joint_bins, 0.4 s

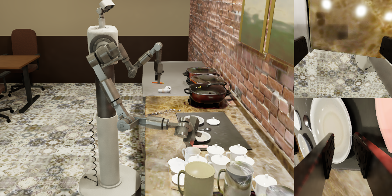R joints 117 -68 -68 -57 55 85 6, 552 -437 53, 44 58 -68, -41 -54 -73, 23. L joints -118 -89 106 -107 -12 135 -22, 472 415 187, -3 0 -100, 0 -100 0, 94. Torso joints 371. Base. Head -25 49. Camera -24 -2005 922, 15 93 -34, 99 -16 0

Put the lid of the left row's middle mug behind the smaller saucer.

129 152 125 97 123 148 131 61 128 128 128 128 128 128 128 255 128 128 128 128 128 128
